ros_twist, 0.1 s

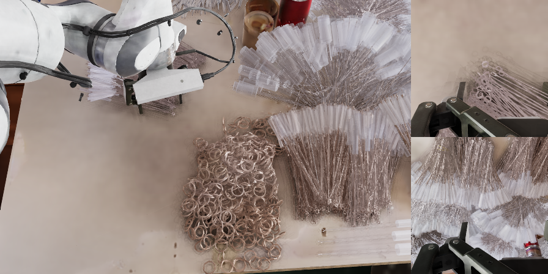R 344 -445 388, 46 -2 -89, 0 100 -3, 88. L 638 93 6, -3 -1 -100, -29 96 0, 88. Camera -3 4 890, 53 -1 -85, -2 -100 0

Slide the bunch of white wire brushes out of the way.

right_twist: {linear: {x: 0.000, y: 0.000, z: 0.000}, angular: {x: 0.00, y: 0.00, z: 0.00}}
right_gripper: {position: 0.088}
left_twist: {linear: {x: 0.016, y: 0.052, z: -0.002}, angular: {x: -0.02, y: 0.02, z: -0.23}}
left_gripper: {position: 0.088}
